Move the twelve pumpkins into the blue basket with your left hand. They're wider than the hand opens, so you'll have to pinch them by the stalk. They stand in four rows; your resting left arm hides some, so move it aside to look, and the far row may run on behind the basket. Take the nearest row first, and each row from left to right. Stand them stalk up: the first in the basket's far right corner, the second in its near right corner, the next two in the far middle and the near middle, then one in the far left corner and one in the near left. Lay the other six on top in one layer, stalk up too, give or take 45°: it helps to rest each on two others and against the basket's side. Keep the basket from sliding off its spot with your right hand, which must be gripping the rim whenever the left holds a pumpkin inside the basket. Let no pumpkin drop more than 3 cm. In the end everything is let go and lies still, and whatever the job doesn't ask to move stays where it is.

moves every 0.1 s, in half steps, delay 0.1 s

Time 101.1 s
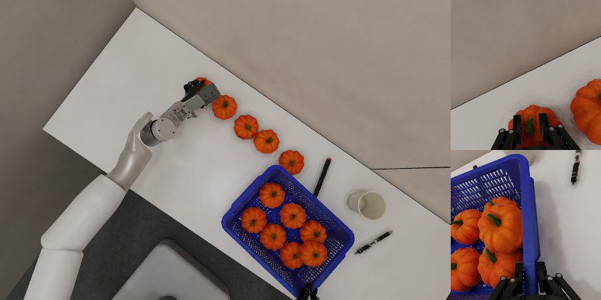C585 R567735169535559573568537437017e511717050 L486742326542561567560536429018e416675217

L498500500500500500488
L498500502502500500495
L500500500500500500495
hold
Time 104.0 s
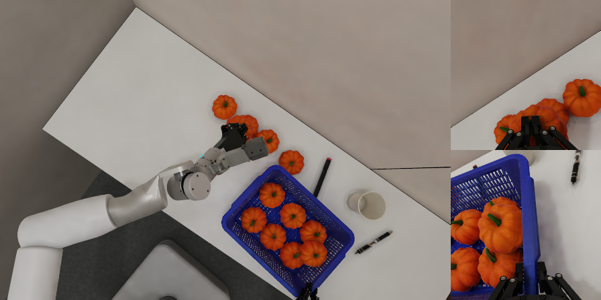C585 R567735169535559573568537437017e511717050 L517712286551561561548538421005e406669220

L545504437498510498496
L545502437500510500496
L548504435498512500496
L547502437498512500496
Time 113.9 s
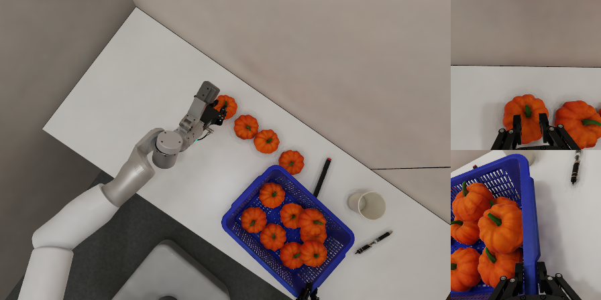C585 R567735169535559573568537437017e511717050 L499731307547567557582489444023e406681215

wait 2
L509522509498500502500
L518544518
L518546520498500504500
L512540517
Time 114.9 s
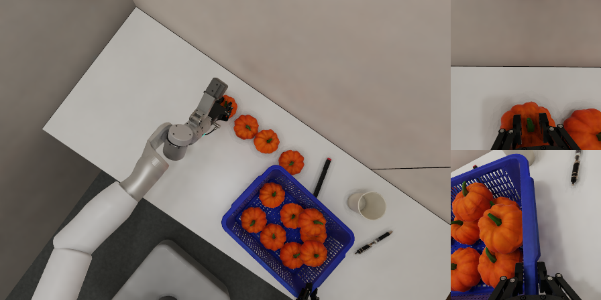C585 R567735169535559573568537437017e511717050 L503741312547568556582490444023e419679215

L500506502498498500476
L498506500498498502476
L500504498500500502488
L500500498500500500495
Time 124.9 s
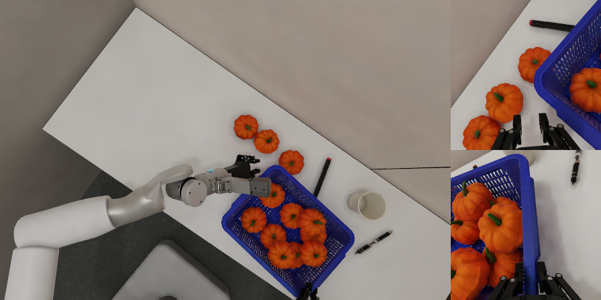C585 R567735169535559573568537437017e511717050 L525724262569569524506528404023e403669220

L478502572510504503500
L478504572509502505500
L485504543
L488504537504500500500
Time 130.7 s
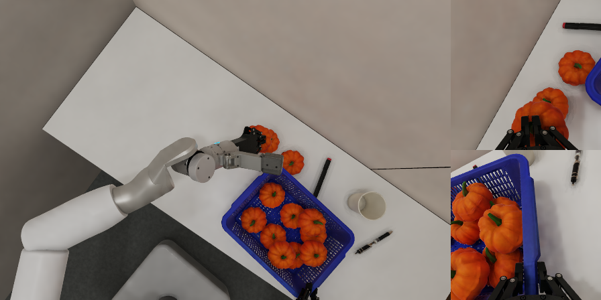C585 R567735169535559573568537437017e511717050 L530710277566569530501539408005e413660221

L532510433502504498496
L532508431504504498496
L530510431504504498496
L532506431504506498496
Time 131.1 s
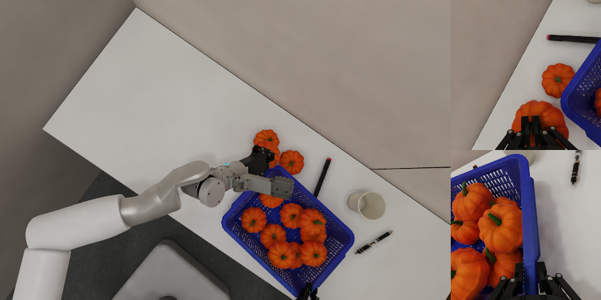C585 R567735169535559573568537437017e511717050 L536711265567567531500542409005e414663221

L532508431504506498496
L532508431
L532510431502504500496
L532508433504504498496
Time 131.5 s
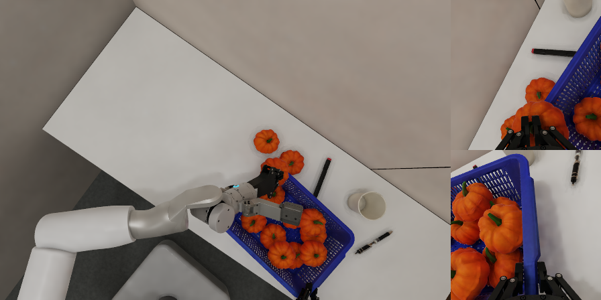C585 R567735169535559573568537437017e511717050 L542712252569565531498545411005e416666220

L532510433504504498496
L532516431504504498496
L532516431504504498496
L530524433
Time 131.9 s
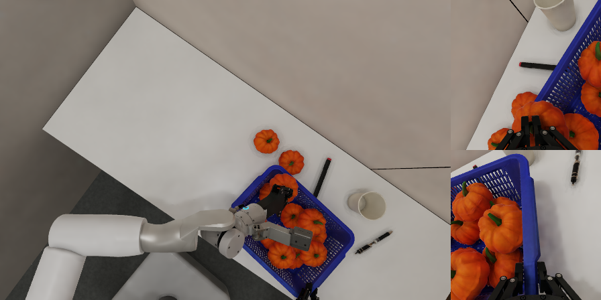C585 R567735169535559573568537437017e511717050 L548713240570563533497549413005e420670218

L529528439502504500496
L518520462
L513530477
L510538485
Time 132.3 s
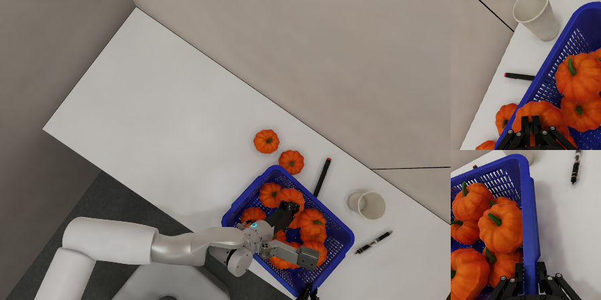C585 R567735169535559573568537437017e511717050 L553717231571562533496550414005e425674215

L508544483
L505528491
L504522498
L504522500
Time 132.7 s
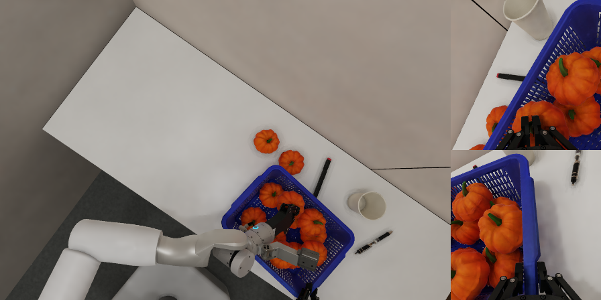C585 R567735169535559573568537437017e511717050 L555722228571562533496550413005e426676214

L500526500
L500522500
L500520500
L502518500
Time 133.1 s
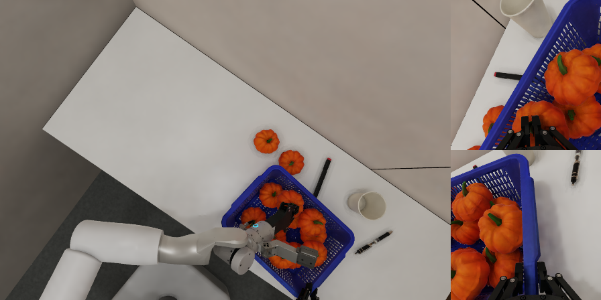C585 R567735169535559573568537437017e511717050 L555726229571562533496550413005e427678213

L502520500
L502518498
L500512498500500500520
L500506498500500500520
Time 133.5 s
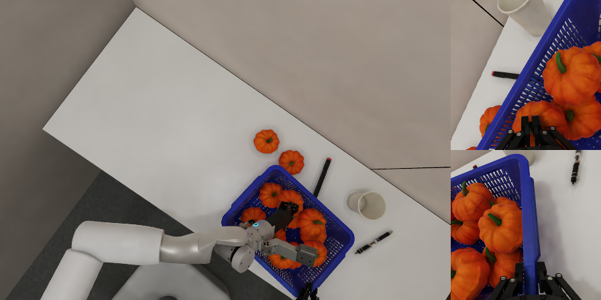C585 R567735169535559573568537437017e511717050 L555728229571562533496550414006e427678213

L500506498500500500515
L500506498
L500504498
L500504498
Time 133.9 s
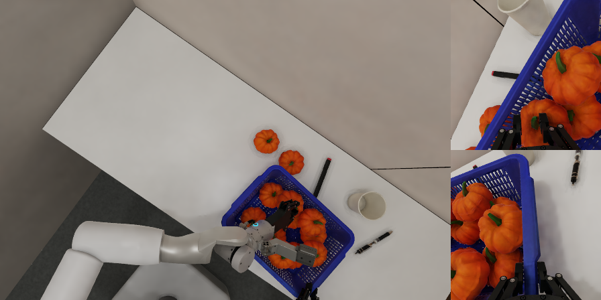C585 R567735169535559573568537437017e511717050 L555729229571562533496550414023e427678213

L500504498
L500504498
L500504498
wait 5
L500482500
L500462500
L491456525498498498500
L480464550494494495500
L472480567489488495500
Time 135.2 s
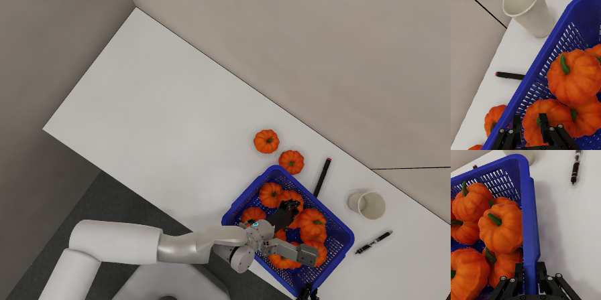C585 R567735169535559573568537437017e511717050 L554724231571563532497549413023e426677214

L472488567485484494500
L470494571483480492500
L470498569479478492500
L470502569477476491500
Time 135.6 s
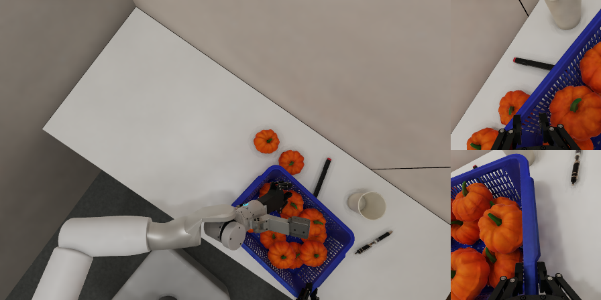C585 R567735169535559573568537437017e511717050 L548722244570564533509538408023e421677215

L472500567477474491500
L470504567477474491500
L468504567477474491500
L468506569479476492500
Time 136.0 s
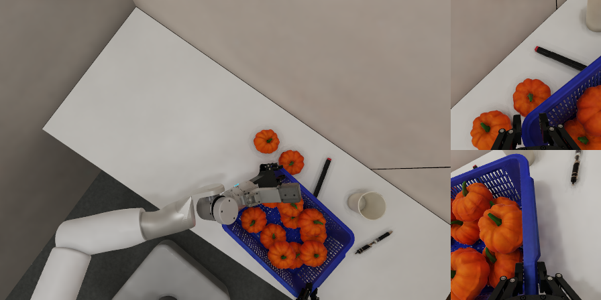C585 R567735169535559573568537437017e511717050 L542723257568565534528520406023e419679215

L470506567481478492500
L481504542489486495500e501510494
L484506534492488497500e503510494
L486508531489490495500
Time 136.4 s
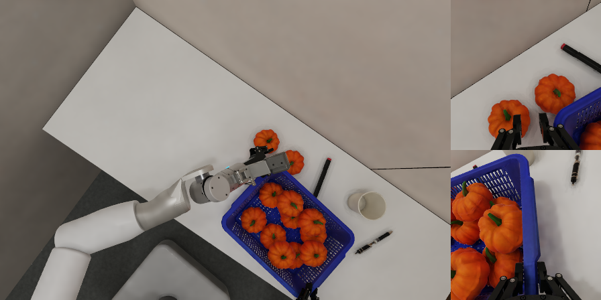C585 R567735169535559573568537437017e511717050 L537725268566566536540509409023e418680214

L484508536490490497500
L487504529494492497500
L494504519496496498500
L496506516
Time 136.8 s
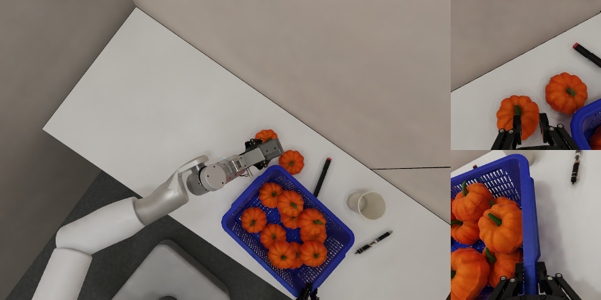C585 R567735169535559573568537437017e511717050 L535727274565567535546502411023e418681214

L494506515498496498500
L497504512
L497506510
L497508510
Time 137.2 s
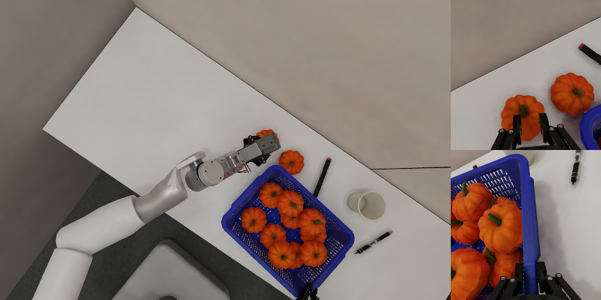C585 R567735169535559573568537437017e511717050 L534729276566567536547501412023e419681214

L497508512498498500500
L499504508
L502496504
L502494500
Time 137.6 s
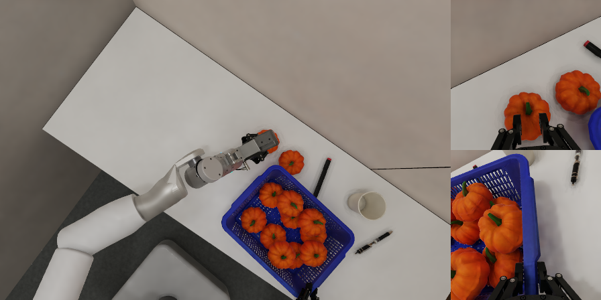C585 R567735169535559573568537437017e511717050 L533731278565567535548500412023e419681214

L502494502
L502494502
L502494502
L502494502
L502494502
L502494500
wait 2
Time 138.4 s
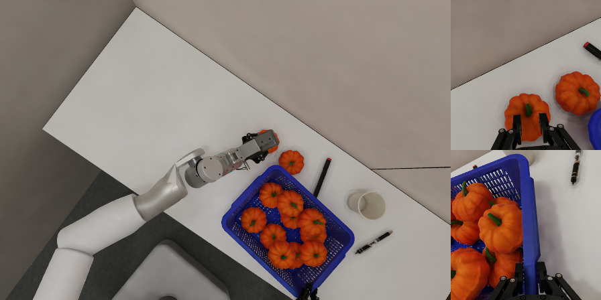C585 R567735169535559573568537437017e511717050 L533731278565567536548500412023e420681214

hold
L513520506
L525542513
L522552515
L516544516
L513530512
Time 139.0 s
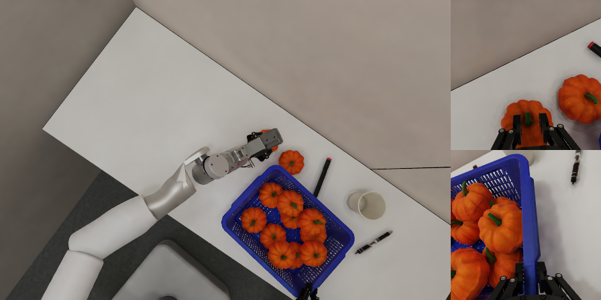C585 R567735169535559573568537437017e511717050 L538738280566566535548499412023e427680212

L507520507
L505512507
L504510504
L502506504500500500476
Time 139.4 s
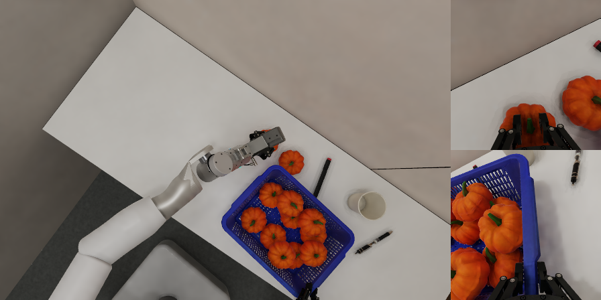C585 R567735169535559573568537437017e511717050 L540742281566567535548500412023e432680210

L500504502500500500476
L498502502502500500488
L498500500502500500495
hold
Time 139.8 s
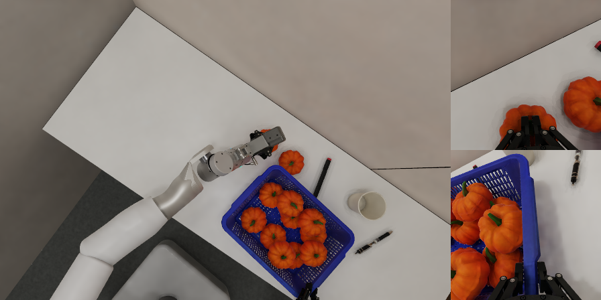C585 R567735169535559573568537437017e511717050 L540742281566566536548500412005e433679209

L498504500
L498494500
L498482500
L500460502
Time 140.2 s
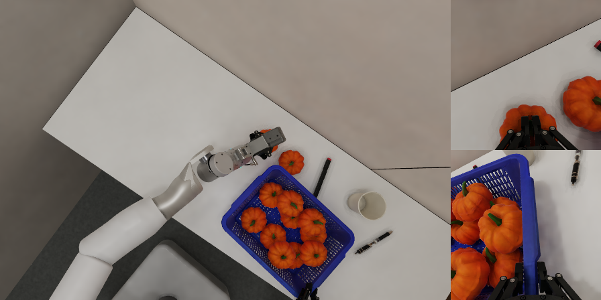C585 R567735169535559573568537437017e511717050 L540741281565567536548500412005e432679210

L500444502
L499420490
L499406478
L501404460
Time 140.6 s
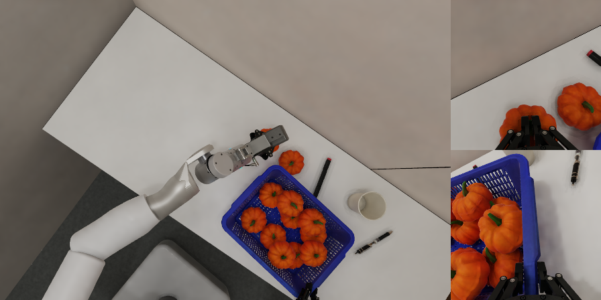C585 R567735169535559573568537437017e511717050 L539729280565567536548500413004e427678213

L496410445
L496434447
L497452459
L496478479
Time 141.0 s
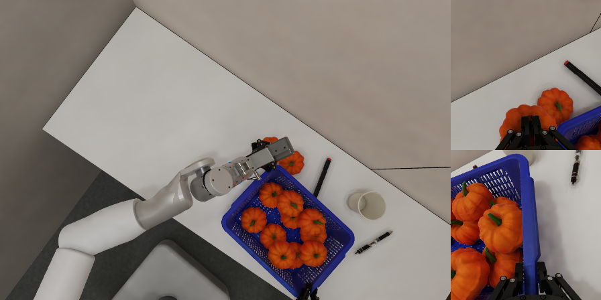C585 R567735169535559573568537437017e511717050 L538713271565566536548500412004e421678215

L499494494
L498506500
L498504500
hold
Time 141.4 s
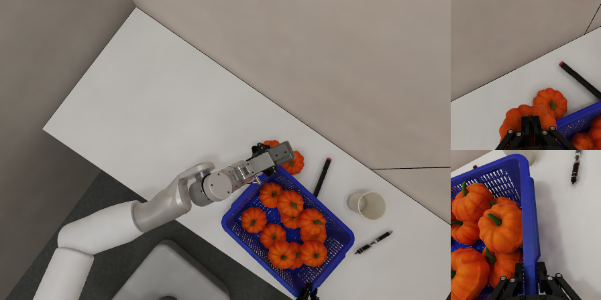C585 R567735169535559573568537437017e511717050 L538711269566566536548500412004e420679214

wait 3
L497498475498502500496
L495492451500504500496
L497494433500508500496
L498502427500510500496
L496508427500510498496
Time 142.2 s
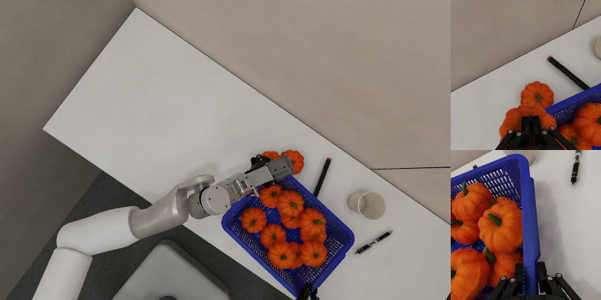C585 R567735169535559573568537437017e511717050 L537710259567567533545500411004e417682214

L496508427500510498496e472508501
L496510427500510500496e473500505
L496508429502512500496
L498510427500512498496
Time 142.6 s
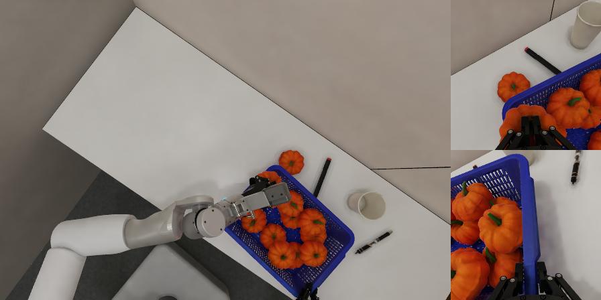C585 R567735169535559573568537437017e511717050 L536712244569566529539500408004e412685213

L496514427500512500496
L496514425500512500496
L496512427500512500496e482500502
L494514427500512500496e481496504
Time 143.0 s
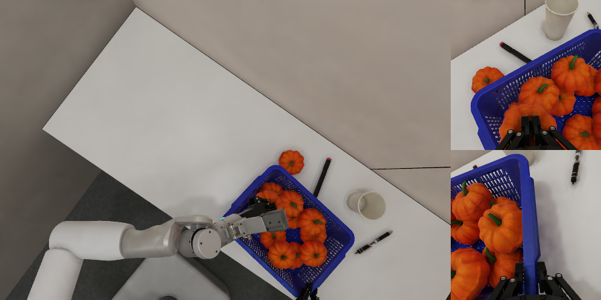C585 R567735169535559573568537437017e511717050 L536714230572566523531499405004e409688212

L494512431502510498496
L496516427500510498496
L496524427498510500496
L497514457
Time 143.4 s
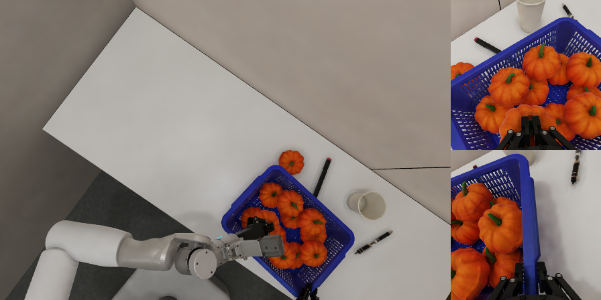C585 R567735169535559573568537437017e511717050 L535717216573566518524500403004e407689211

L498520468
L497526470e494502499
L496530461e494502499
L498516480502504500496
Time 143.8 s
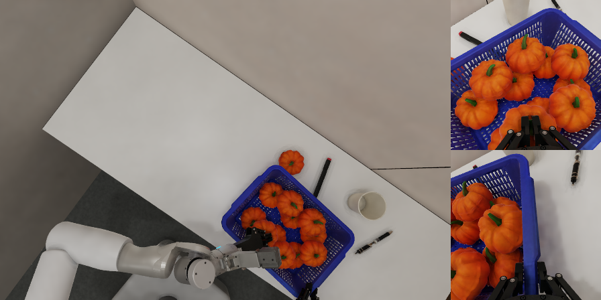C585 R567735169535559573568537437017e511717050 L534722208574566517523499403004e406691210

L499516492
L498520500
L498522500
L498520500
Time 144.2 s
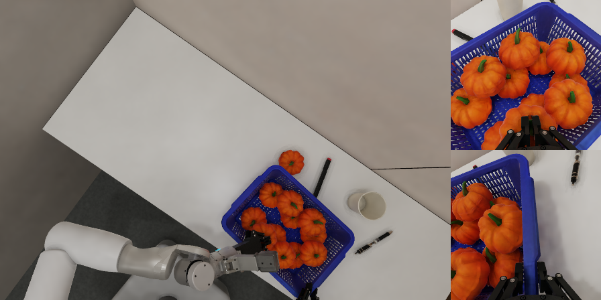C585 R567735169535559573568537437017e511717050 L534725206574565516521500402004e405691210

L498518500
L498512500
L498512500
L500514500
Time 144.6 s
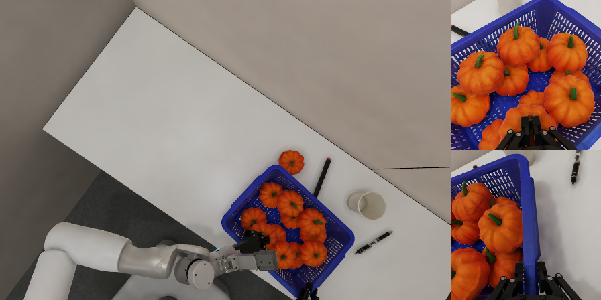C585 R567735169535559573568537437017e511717050 L534728206574565516521500402004e404692209

L498516500
L498510502498498500520
L500504502498498500520
L500502502500500500515
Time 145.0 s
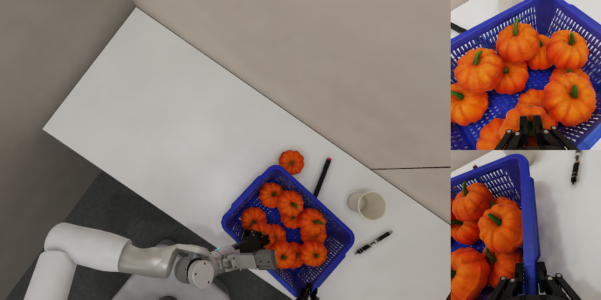C585 R567735169535559573568537437017e511717050 L533730206574565516521499402014e404692209

hold
hold
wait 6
L500480502
L500460502
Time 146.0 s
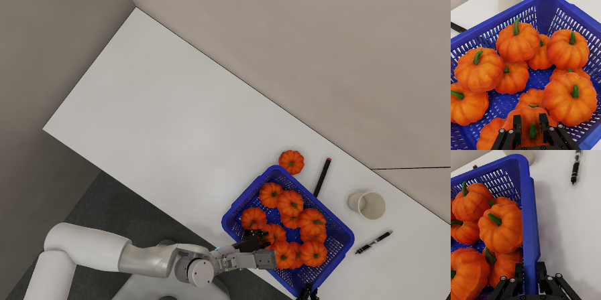C585 R567735169535559573568537437017e511717050 L533729206574566516521499402023e404692209

L511456525500496500500
L520468551498494502500
L523482567494488501500
L522490569494484503500
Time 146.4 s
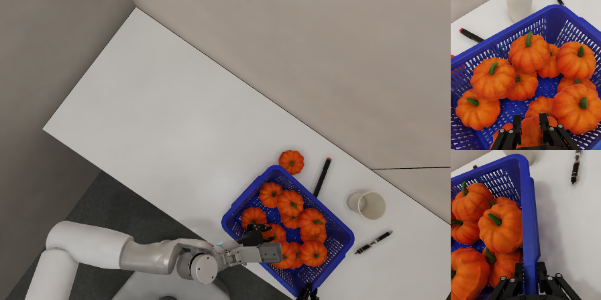C585 R567735169535559573568537437017e511717050 L535723213573567517525498403023e407690211

L523496567491482505500
L525496567489482505500
R500500500500498500490 L522498569489480505500
L522498569489478505500
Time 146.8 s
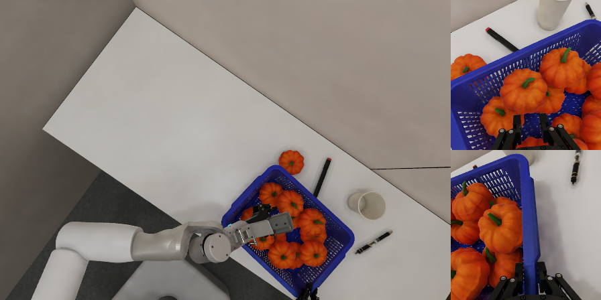C585 R567735169534559573568537437017e511717050 L540723227568570522537492408023e414688211

R500500500498496500490 L523500567489478505500
R498500500 L523500567489476505500
R498500500500496500490 L523502565489478505500
L523504563490480503500e548468499
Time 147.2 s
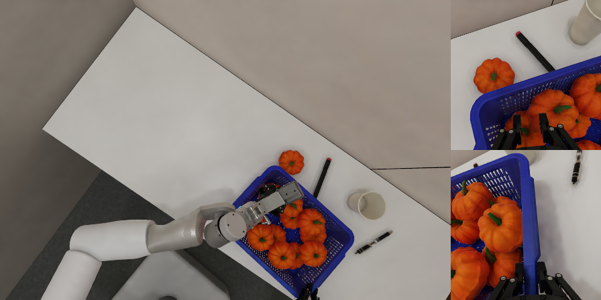C585 R567735169533560573569537438017e512717050 L544723241561575527553487416023e424685210

L514502538494488501500
L512504534496492502500
R498500500500496500490 L514508534494492501500
L512508538496490502500
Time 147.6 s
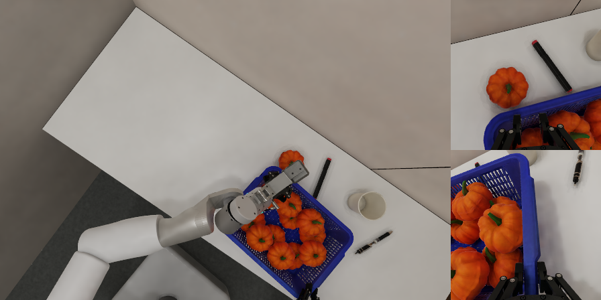C585 R567735169532560573570537439017e512716050 L547724250557577528560484422023e431681210

L509506523498494502500
L508508515498496502500
L507512513
L507512511
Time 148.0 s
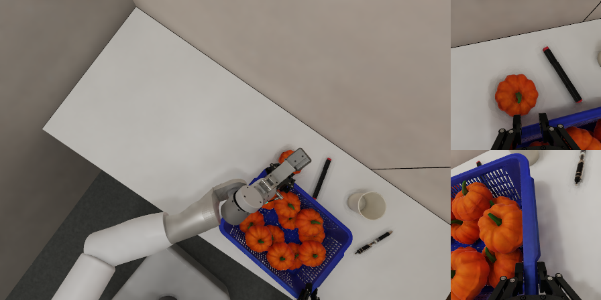C585 R567735169532560574571537440017e513716049 L549726256555578529564483425023e435678209

L505510509
L505508509500498500500
L505510509
L505510507498498500500
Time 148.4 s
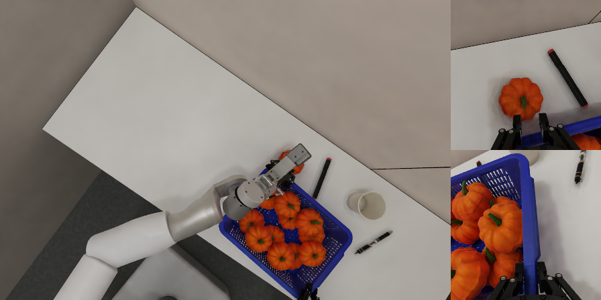C585 R567735169532560574571537440017e513716049 L549728258555578530565483426023e437677209

Re509496495 L504506504
Re509496495
hold
L502500496
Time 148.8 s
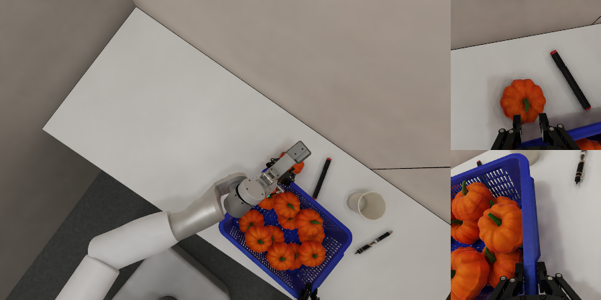C585 R567735169531560574571537440017e514715048 L550729260555578530565482426023e438677208

L502500496
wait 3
L510524503500502496500
L519548510499502492500
L513560514499500494500
L511554511498500496500
